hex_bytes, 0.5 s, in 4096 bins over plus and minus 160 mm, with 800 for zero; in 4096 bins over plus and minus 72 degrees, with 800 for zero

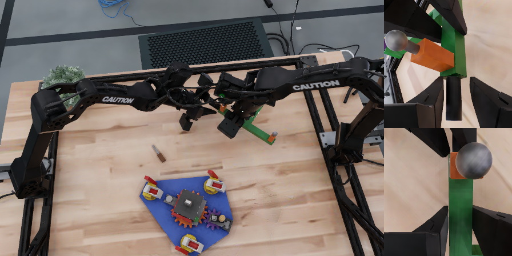R 118 816 406, -20 97 16, 58 -2 82, 20. L 59 816 439, 86 51 2, -42 71 -56, 22. Camera 884, -1 91 41, 100 2 0

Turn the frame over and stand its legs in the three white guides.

8128057FE7FC7FE7EEE6B80B80D7F57FC803804B95
